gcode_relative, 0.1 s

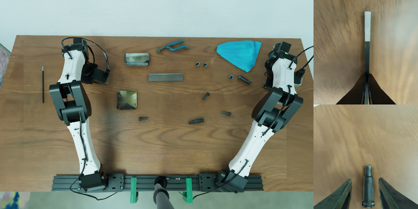R 442 -567 58, -10 -58 -81, -93 34 -13, 36. L 479 346 14, -1 5 -100, -97 22 2, 4. Camera 33 34 909, 34 -2 -94, 0 -100 2

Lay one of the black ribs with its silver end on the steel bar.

T1 G91 G1 X0.0 Y0.0 Z0.0 A0.0 B0.0 C0.0 S35.3
T2 G91 G1 X0.8 Y-2.6 Z16.3 A0.1 B-1.6 C0.7 S0.0
